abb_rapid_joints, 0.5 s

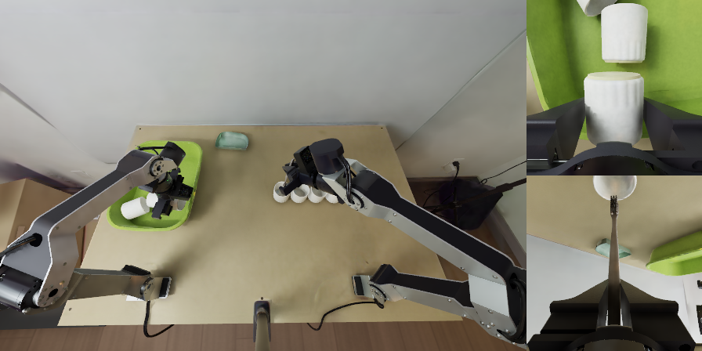R joints 42 83 67 -24 0 1, 318 -73 215, 58 50 -65, -65 76 1, 9. L joints -16 92 66 -67 -10 82, 259 302 91, 0 18 -98, 99 -15 -3, 61. Camera 40 3 702, 46 -1 -89, -1 -100 1
T_ROB_R: MoveAbsJ [42.2,82.7,66.9,-24.5,0.0,0.6], vmax, fine, tool0;
T_ROB_R: g_MoveTo 9.5;
T_ROB_L: MoveAbsJ [-16.1,91.6,65.7,-67.1,-10.0,81.6], vmax, fine, tool0;
T_ROB_L: g_MoveTo 61.3;

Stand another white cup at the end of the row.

T_ROB_R: g_MoveTo 0.0;
T_ROB_L: MoveAbsJ [-17.3,91.1,70.6,-71.4,-9.8,82.0], vmax, fine, tool0;
T_ROB_L: g_MoveTo 19.9;
